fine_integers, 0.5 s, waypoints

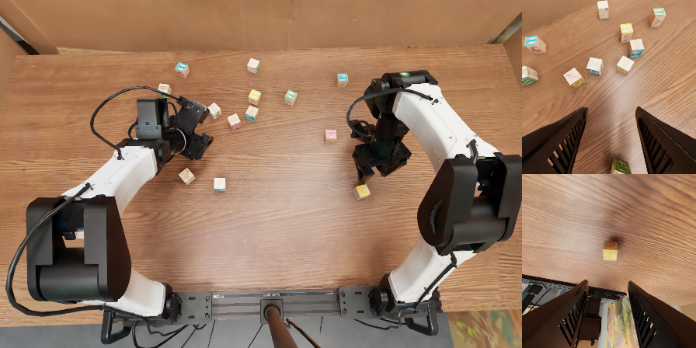R 286 -244 112, -36 -6 -93, 26 -96 -4, 55. L 424 185 84, 54 -35 -77, -54 -84 0, 61. Camera 66 33 790, 32 -1 -95, -3 -100 0
28611,-24419,11152,30517,4168,-5747,5514,42434,18475,8402,26715,-7868,9722,6095

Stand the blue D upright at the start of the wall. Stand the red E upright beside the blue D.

27615,-24708,6401,29435,3901,-8004,5616,51744,20792,11651,22938,-14009,8775,6162
